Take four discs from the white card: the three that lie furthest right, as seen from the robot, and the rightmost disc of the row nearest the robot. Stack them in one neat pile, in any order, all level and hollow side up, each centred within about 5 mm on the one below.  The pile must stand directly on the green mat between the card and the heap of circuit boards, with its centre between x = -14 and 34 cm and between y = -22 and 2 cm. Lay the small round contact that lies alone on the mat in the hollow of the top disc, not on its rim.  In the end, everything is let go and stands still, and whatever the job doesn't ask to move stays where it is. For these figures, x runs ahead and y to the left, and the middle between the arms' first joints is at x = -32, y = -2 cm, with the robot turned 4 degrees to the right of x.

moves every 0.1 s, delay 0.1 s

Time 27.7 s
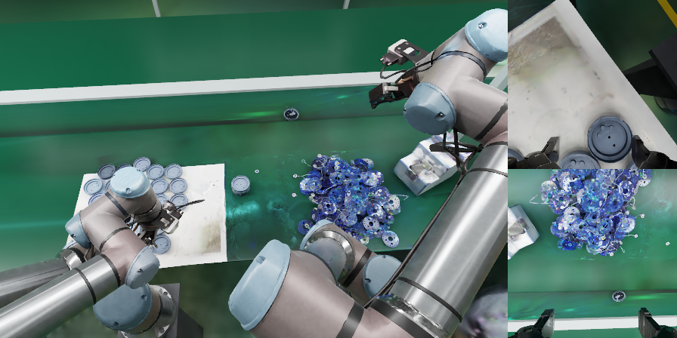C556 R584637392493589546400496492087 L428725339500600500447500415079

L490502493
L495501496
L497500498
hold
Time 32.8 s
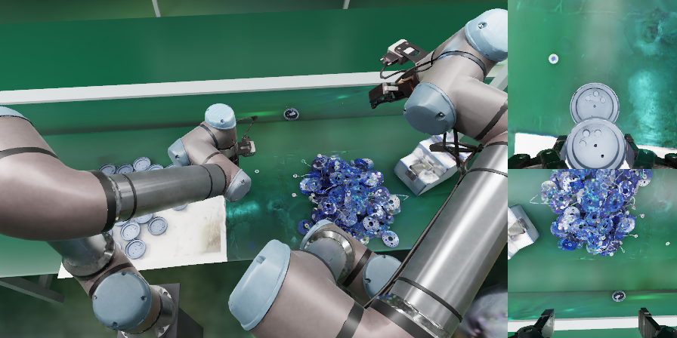C556 R584637392493589546400496492087 L478721387500600500517500402063

hold
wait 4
L503500500
L508500501
L518503502
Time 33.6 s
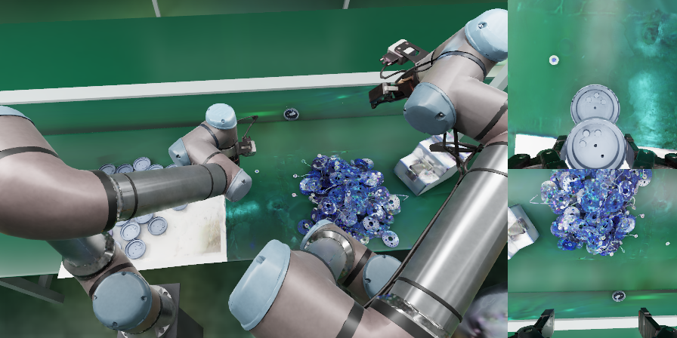C556 R584637392493589546400496492087 L479721387500600500517500402063

L527505504
L527511504
L526516504
L519516503
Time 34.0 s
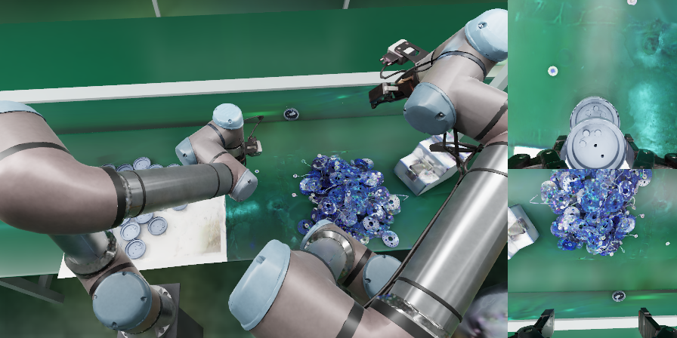C556 R584637392493589546400496492087 L484723388500600500517500402063

L512515502
L507511501
L503507501
L502504500500500500515
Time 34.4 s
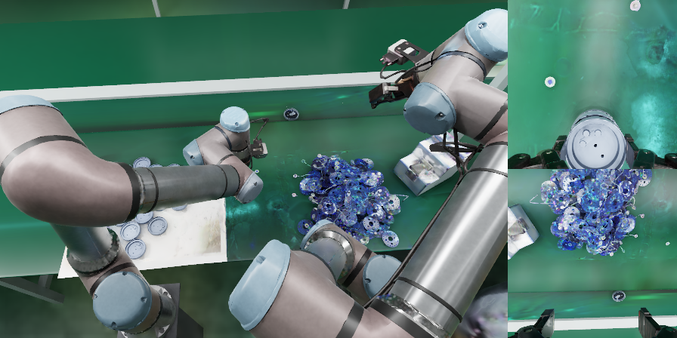C556 R584637392493589546400496492087 L487726389500600500517500402063

L500503500500500500515
L500502500500500500515
L500501500500500500515
L499501500500500500515
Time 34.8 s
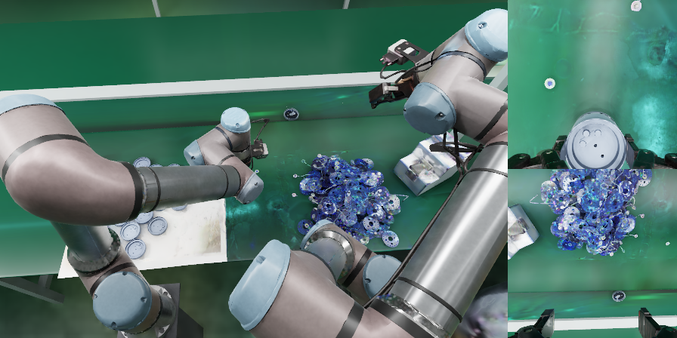C556 R584637392493589546400496492087 L488727389500600500517500402071

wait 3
L500496500
L500492500
L504484504500497500500
L508476509500495500500
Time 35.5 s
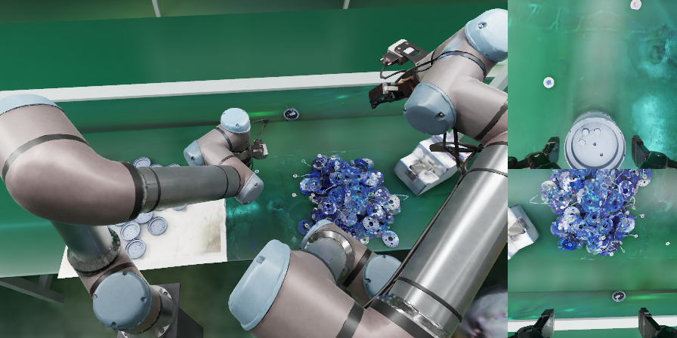C556 R584637392493589546400496492087 L487727389500600500517500401079

L520477524500487500484
L530480537500480500484
L538490547500474500484
L543499552500471500490
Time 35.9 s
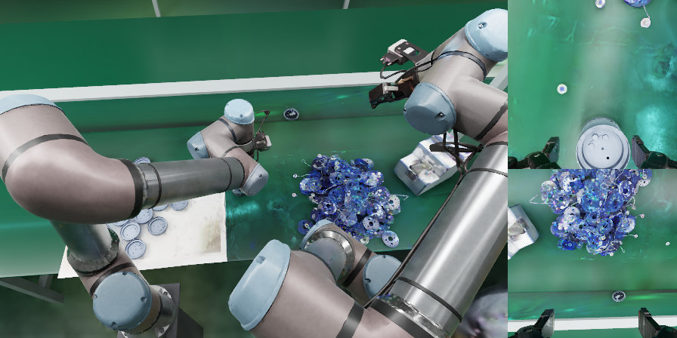C556 R584637392493589546400496492087 L491722393500600500526500403074

L537519545500475500494
L529537536501480500500
L519542524500487500500
L512543515501492500500
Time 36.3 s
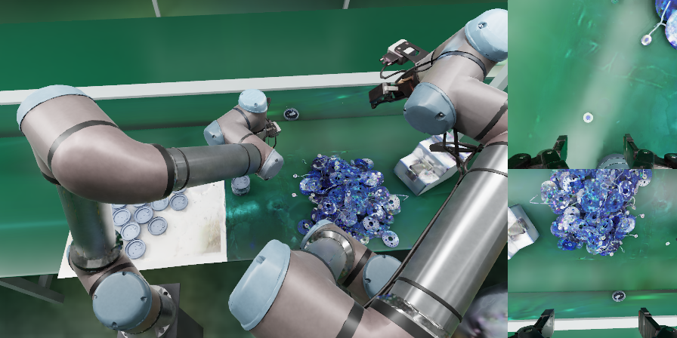C556 R584637392493589546400496492087 L499725404500600500545500411063

L506531509500496500500
L503520505
L502511502
L501505501
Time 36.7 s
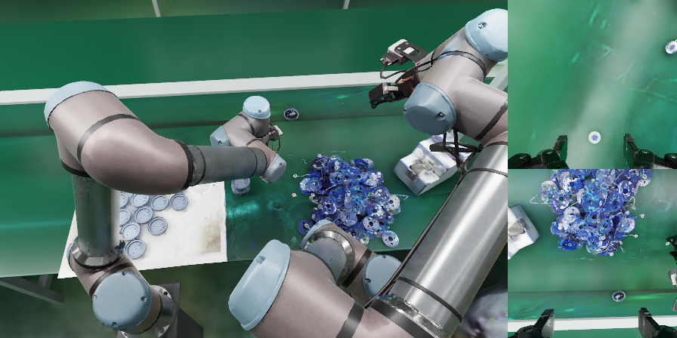C556 R584637392493589546400496492087 L501733407500600500550500413063

L501502501
hold
hold
hold
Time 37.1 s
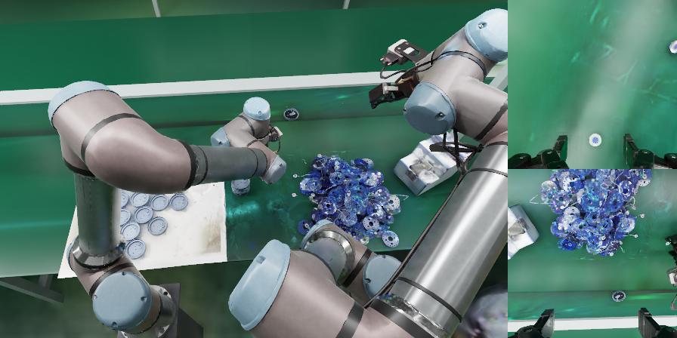C556 R584637392493589546400496492087 L501735407499600500550500413063

hold
hold
L500501500500500500461
L501504500500500500461
L501505500500500500461
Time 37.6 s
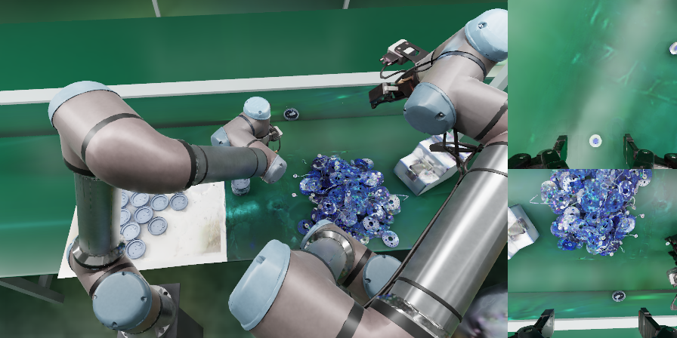C556 R584637392493589546400496492087 L502735408500600500550500413063

L501506500
L500506500500500500473
L500505500500500500489
L500505499
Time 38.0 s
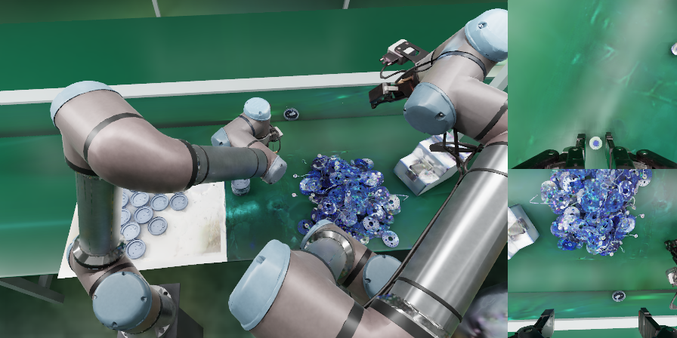C556 R584637392493589546400496492087 L502736408500600500550500413024

L499505499
L499504499
L499504499
L499503499
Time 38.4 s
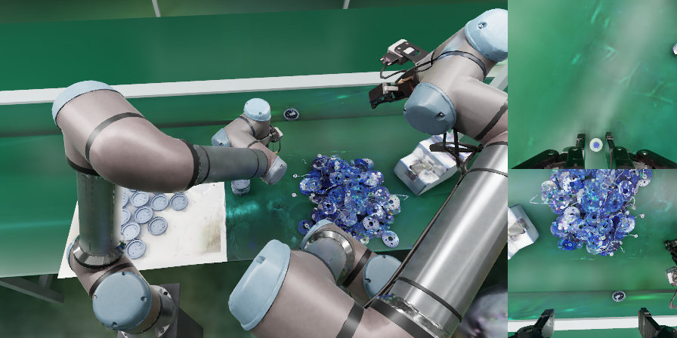C556 R584637392493589546400496492087 L502736408500600500550500413024

L499503499
L499503499
L499502499
L500500500
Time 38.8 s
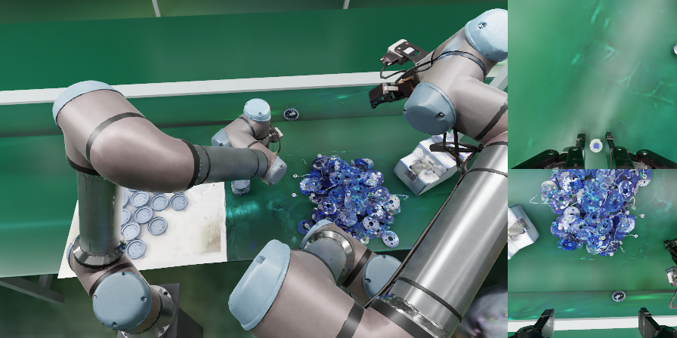C556 R584637392493589546400496492087 L502736408500600500550500413024

hold
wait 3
L500499500
L500499500500500500477
L500499500500500500477
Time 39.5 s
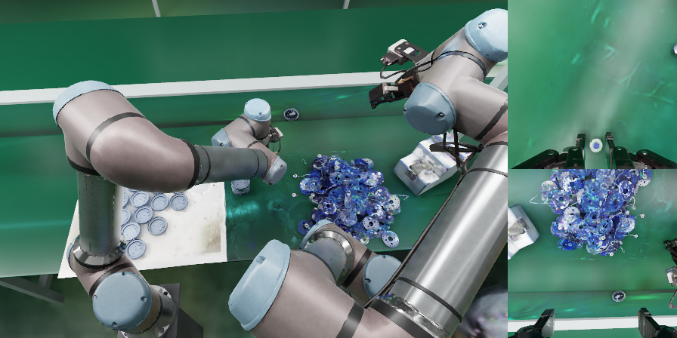C556 R584637392493589546400496492087 L502736408500600500550500413024

L500499500500500500477
hold
L500500500500500500488
L500500500500500500488
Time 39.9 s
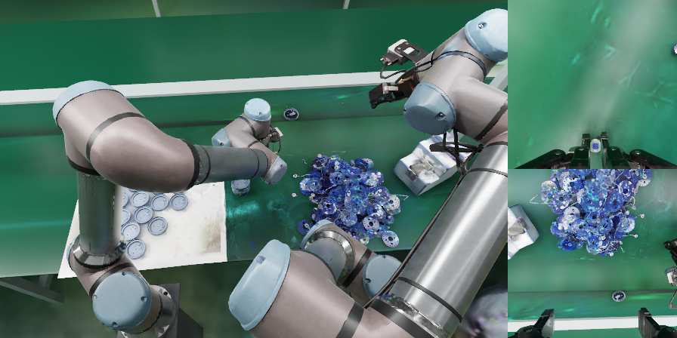C556 R584637392493589546400496492087 L502736408499600500550500413013

L500500500500500500488
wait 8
L500489500
L500478500
L498455497
L497434495
L486436482
L476444470
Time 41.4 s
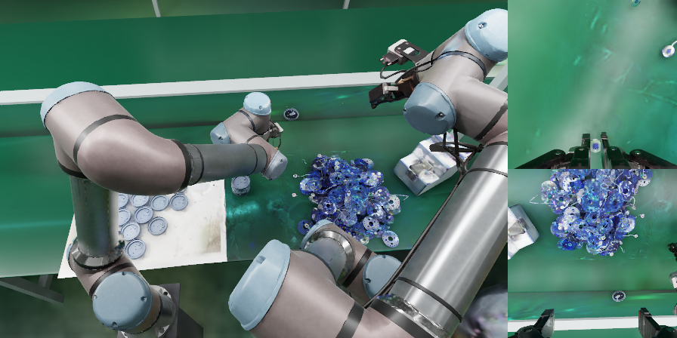C556 R584637392493589546400496492087 L501728407499600499550500413013

L465462456
L456478446
L459489450
L465495457
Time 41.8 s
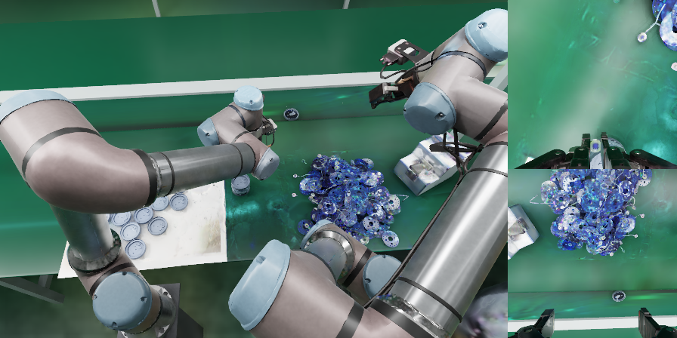C556 R584637392493589546400496492087 L494717398499600499550500414013

L477497471
L486499482
L493499490
L497499495
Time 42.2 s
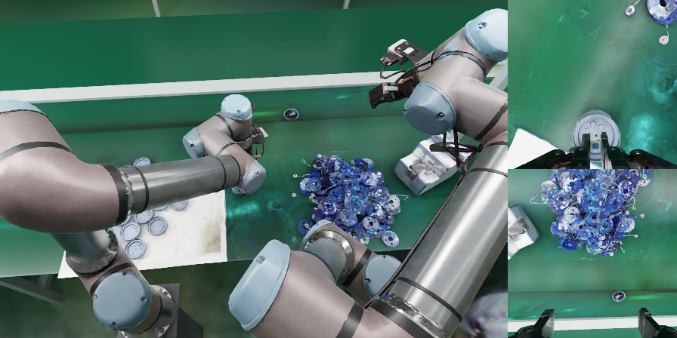C556 R584637392493589546400496492087 L488717390499600499550500414013

L499499498
hold
hold
hold
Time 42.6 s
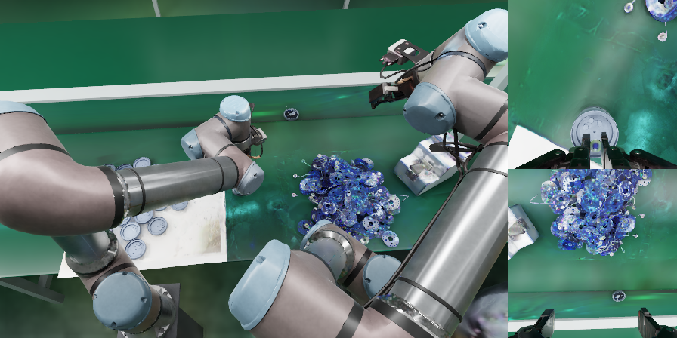C556 R584637392493589546400496492087 L487716389500600500550500413013

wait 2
L500502500
L500504500
L500510500
L500516500
L500522500
L500524500
L500522500
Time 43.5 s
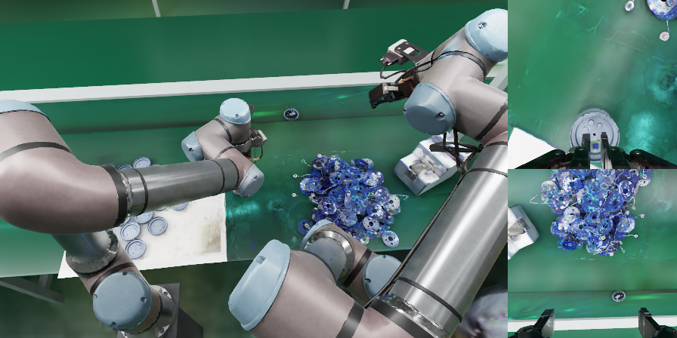C556 R584637392493589546400496492087 L488719389500600500550500413013

L500518500
L500513500
L500508500
L500505500500500500514
